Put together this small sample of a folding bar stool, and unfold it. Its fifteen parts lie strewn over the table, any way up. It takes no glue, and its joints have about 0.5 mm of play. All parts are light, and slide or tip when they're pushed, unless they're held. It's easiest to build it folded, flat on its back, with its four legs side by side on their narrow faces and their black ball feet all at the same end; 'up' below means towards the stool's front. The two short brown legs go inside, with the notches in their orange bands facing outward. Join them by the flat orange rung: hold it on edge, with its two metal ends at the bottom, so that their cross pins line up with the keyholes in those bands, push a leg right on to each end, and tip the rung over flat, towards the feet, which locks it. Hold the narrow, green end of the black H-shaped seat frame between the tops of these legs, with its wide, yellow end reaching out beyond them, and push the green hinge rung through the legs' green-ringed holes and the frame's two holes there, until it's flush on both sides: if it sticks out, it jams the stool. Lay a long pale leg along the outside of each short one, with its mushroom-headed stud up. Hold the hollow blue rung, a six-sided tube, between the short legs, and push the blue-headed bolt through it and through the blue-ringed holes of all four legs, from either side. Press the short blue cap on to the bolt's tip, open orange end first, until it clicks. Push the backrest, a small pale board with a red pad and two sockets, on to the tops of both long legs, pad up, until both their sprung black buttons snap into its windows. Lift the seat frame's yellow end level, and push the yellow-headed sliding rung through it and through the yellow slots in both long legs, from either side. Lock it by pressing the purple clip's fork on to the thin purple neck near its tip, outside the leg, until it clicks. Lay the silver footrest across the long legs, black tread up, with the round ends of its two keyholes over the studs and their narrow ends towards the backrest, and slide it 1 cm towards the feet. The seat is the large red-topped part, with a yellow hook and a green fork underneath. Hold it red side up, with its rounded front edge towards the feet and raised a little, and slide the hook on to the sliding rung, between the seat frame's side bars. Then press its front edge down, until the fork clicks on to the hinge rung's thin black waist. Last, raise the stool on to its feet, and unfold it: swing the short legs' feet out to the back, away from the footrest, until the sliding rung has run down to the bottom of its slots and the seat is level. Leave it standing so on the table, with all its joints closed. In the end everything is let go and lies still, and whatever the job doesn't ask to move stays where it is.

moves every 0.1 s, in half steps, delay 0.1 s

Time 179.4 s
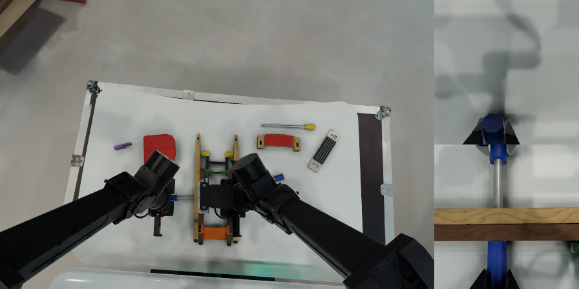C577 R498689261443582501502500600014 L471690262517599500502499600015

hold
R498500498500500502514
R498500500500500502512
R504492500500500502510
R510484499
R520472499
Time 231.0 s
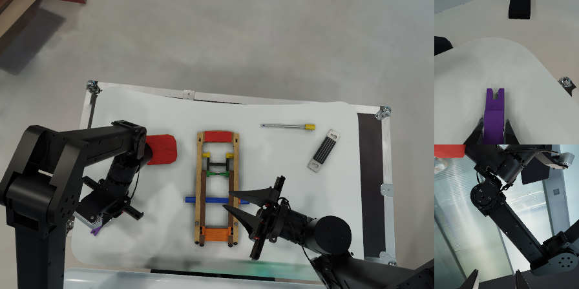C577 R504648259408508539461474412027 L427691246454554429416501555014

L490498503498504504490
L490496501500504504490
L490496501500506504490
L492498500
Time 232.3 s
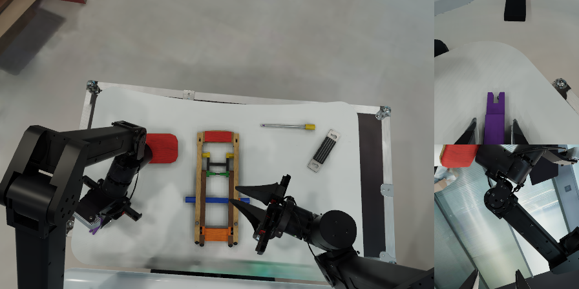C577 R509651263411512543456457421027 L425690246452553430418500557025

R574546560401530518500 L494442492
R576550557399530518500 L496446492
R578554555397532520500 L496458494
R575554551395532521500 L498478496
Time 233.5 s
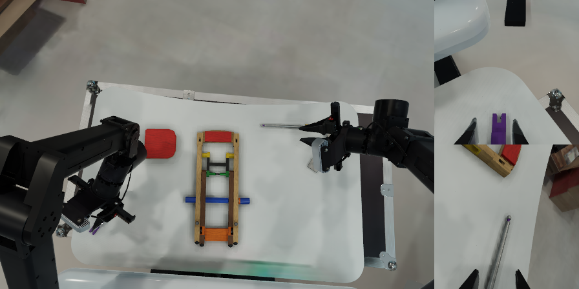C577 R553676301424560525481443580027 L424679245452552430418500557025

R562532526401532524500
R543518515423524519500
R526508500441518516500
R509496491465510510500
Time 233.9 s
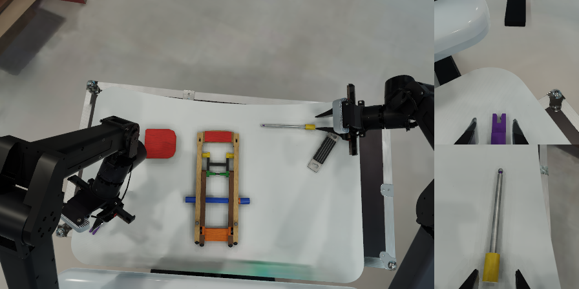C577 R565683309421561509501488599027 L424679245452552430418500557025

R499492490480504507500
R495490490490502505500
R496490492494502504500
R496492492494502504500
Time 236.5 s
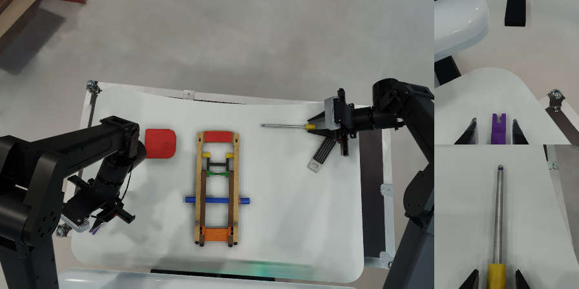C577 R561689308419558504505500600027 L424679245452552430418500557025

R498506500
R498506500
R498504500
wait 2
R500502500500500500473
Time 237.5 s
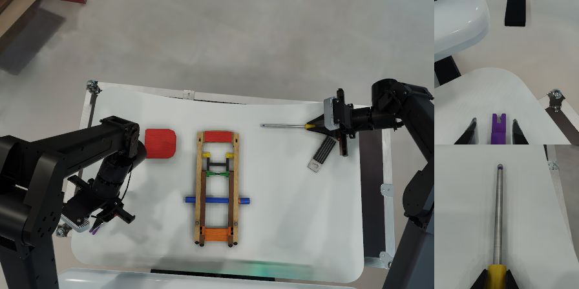C577 R561690308419558504505500600013 L424679245452552430418500557025

R500500500500500500487
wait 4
R502490500 L514500507504504494500
R500482500 L531502516507510486500
R500470498 L564504534514522469500
R500460500 L591508546519528457500
R491462487 L614510557525536446500
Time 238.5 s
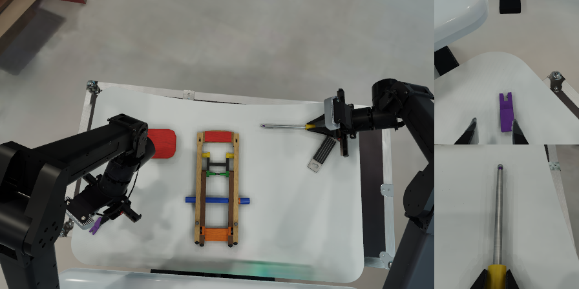C577 R561688308419558503505501600013 L431679249452562438424505564025

R480474469 L622510561526538442500
R458480440502498502490 L626510564526540438500
R445482421504496504490 L628510566526542438500
R446482429506498504490 L630510568528542438496
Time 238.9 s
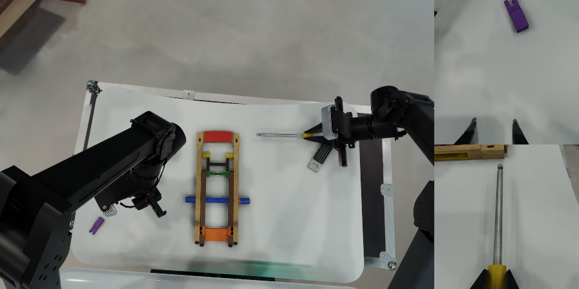C577 R555684298418558502504503600013 L453680260465585460445516582025

R456484445508498503490 L633508570528542438500
R476496473506500502490 L633506572530542436500
R490508493 L635504574530544436500
R498524502 L631502570530542440500
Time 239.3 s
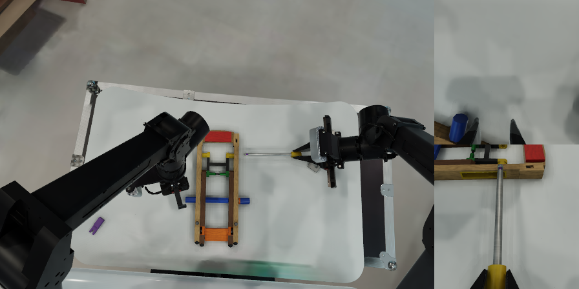C577 R548683288417556501502501600013 L475682272492598480474517595022

R498534502 L626500566528540442500
R498532500 L595504548521530457500
R498522502 L572502538516522467500
R498510504 L544500523509512481500
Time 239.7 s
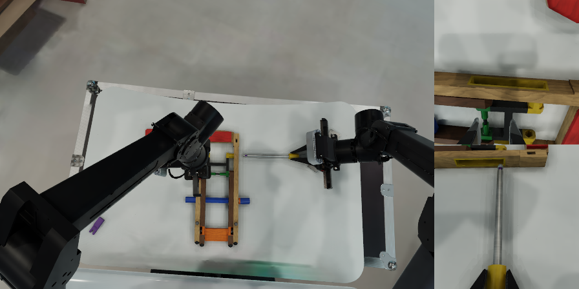C577 R548688288418557502503500600013 L493683281518598493498507600022

R498504502 L527498514505506490500
L514498507504502494500
L512498505504502494500
L512500505504502494500
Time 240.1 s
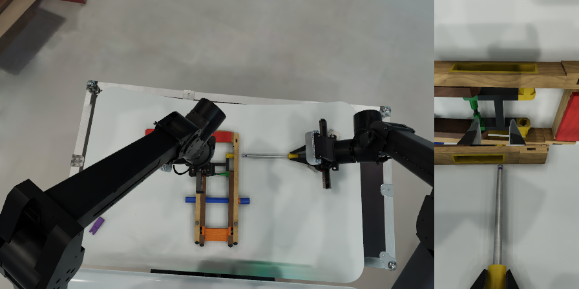C577 R548690288418557502503500600013 L496683283522597494502506600022

L514498507504502494500
L510498505
L506498502
L504500502
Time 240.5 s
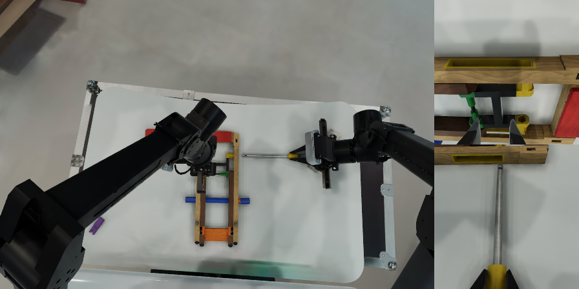C577 R548690288418557502503500600013 L497683283524597495503504600022

hold
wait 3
L502504500
L502510500
L504520498
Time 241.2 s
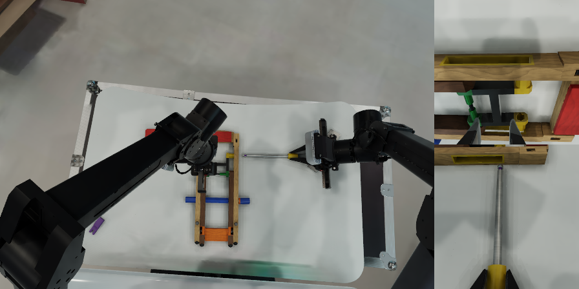C577 R548689288417556502503500600013 L498683284525597496503504600022

L506526498
L504522496
L504520498
L504518500
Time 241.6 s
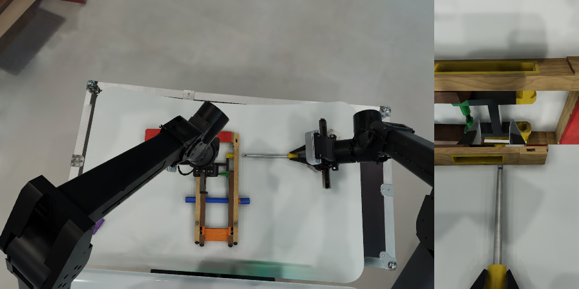C577 R548689288417556502503500600013 L499686283525597496504504600022

L504520498
L502518498
L502516498
L502516498
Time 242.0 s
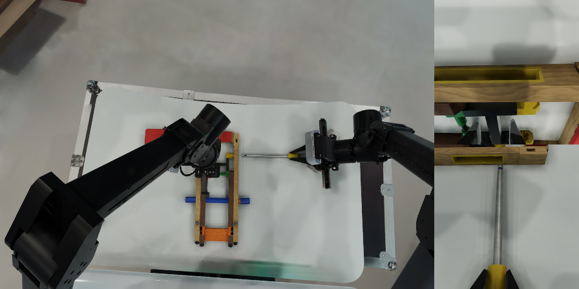C577 R548689288417556502503500600013 L500689283525597496504503600022

L500510498
L498506498
L498504500
hold
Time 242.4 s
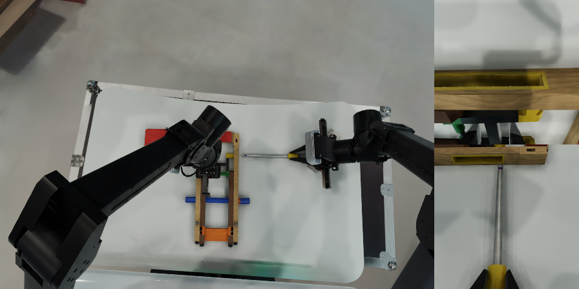C577 R548689288417556502503500600013 L500690283525597496504504600022

hold
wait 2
L498502500500498502479
L498500500500498502479
L498500500500498502491
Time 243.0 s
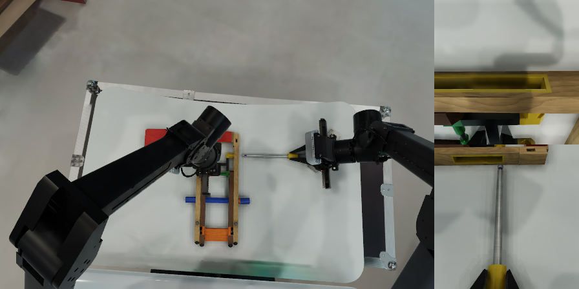C577 R548689288417556502503500600013 L500691283525597495503504600009

L498500500500500502494
L498500500500500502494
L498500500500500502494
L500498500506500500494
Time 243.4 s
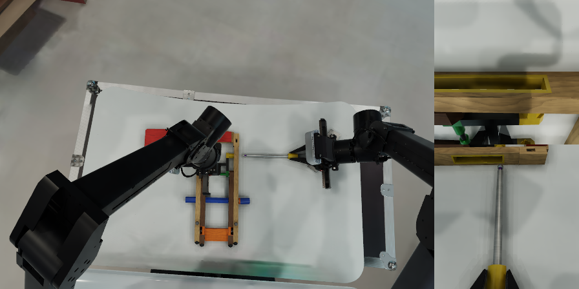C577 R548689288417556502503500600013 L500691283524597496503504600008

R498498500 L500498500512500499494
R494498498 L500498500510500499494
R492498498
R492498500
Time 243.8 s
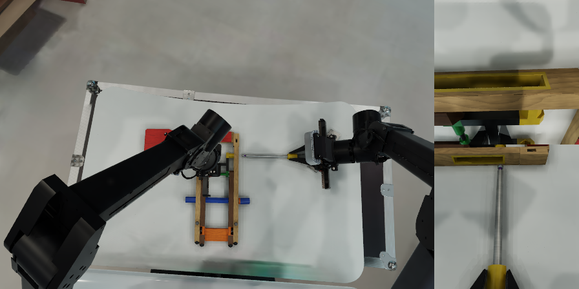C577 R547690288417556502503500600013 L500690283525597500503499600008

R494496502
R498496500
hold
hold
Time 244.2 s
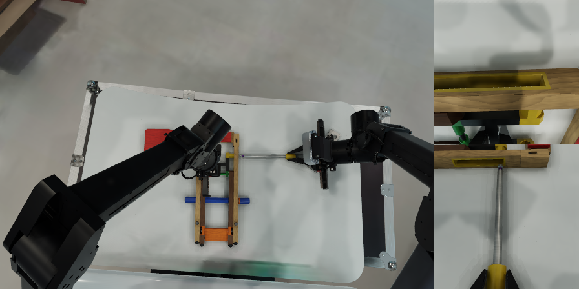C577 R546689287417556502503500600013 L500690283525597500503499600007

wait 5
R498500500
hold
R494500500
R490500501
R488500501
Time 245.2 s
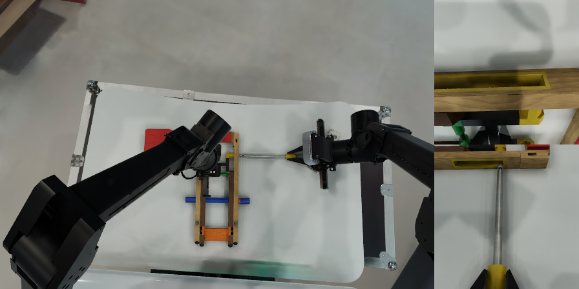C577 R546689288417556502503500600013 L500690283525597500503499600008

R488500501502500502490
R488500501
R488500503
R488500503
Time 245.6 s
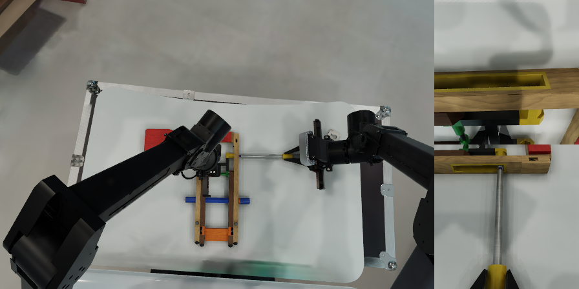C577 R544689288417556503503499600013 L500690283525597500503499600008

R488500501
R488500501
R488500503
R486500503
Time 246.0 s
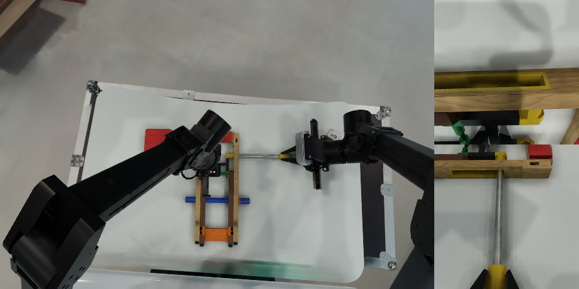C577 R542689288417556503503499600013 L500690283525597500503499600008

R484498501
R488498501
R488500501
R486500501
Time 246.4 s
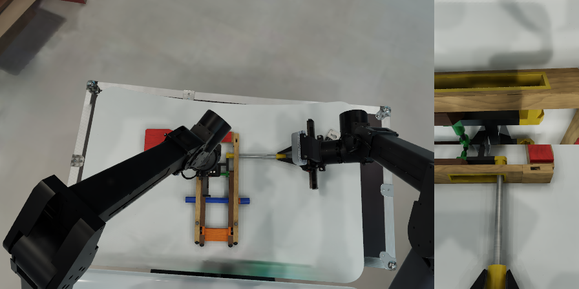C577 R540689288417556503503500600013 L500690283525597500503499600008

R484500501
R484498501
R484498501
R486500501
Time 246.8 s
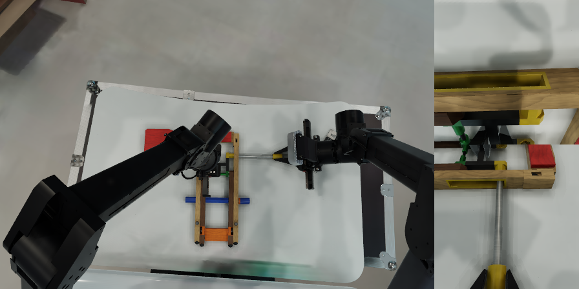C577 R537689288417556503503500600013 L500690283525597501503499600008

R484500501
R484500501
R484500503
R484498503
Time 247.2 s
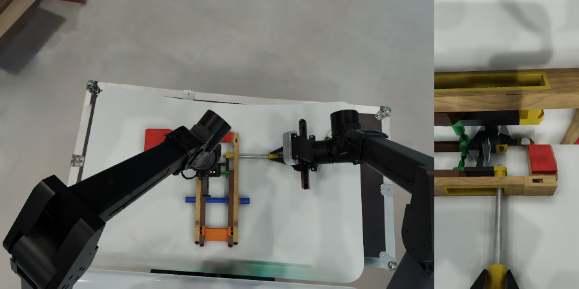C577 R535689288417556502503500600013 L500690283525597501503499600008

R484498501
R486500501
R484500503
R482500501
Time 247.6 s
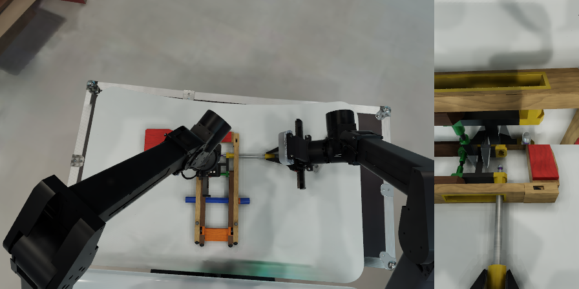C577 R532689288417556502503500600013 L500690283525597501503499600008

R484500501
R484500503
R484500503
R486500503
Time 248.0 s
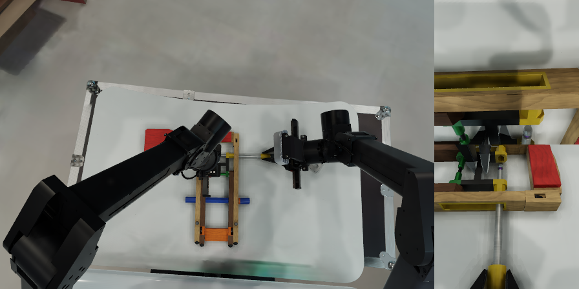C577 R530689288417556502503500600013 L500690283525597501503499600008

R488500501
R486500501
R484498503
R484498503
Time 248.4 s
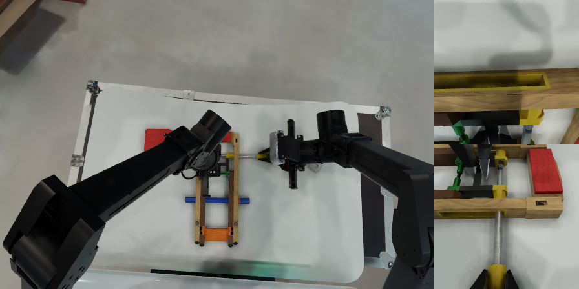C577 R527689288417556502503500600013 L500690283525597501503499600008

R486500503
R486500503
R486500503
R488500503
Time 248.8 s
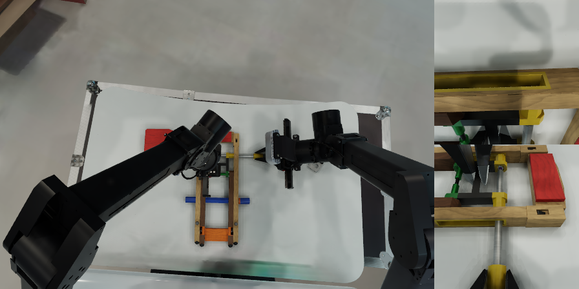C577 R525689288417556502503500600013 L500690283525597501503499600008

R488500503
R486500503
R486500503
R486500503
